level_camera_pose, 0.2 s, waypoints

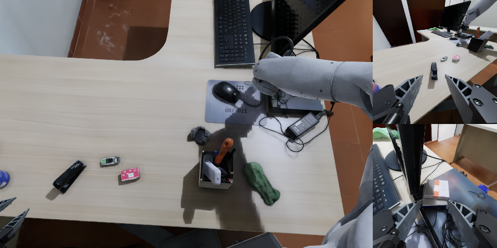R 330 769 531, 42 74 52, 78 -1 -63, 53. L -435 709 71, 48 48 73, 84 0 -55, 49. Camera 836, 0 92 40, 100 0 0
R583692383542574552578499437053 L391677268548548573584500445049

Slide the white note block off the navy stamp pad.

R583692383543574552578499437012 L391677268548548574584500445050
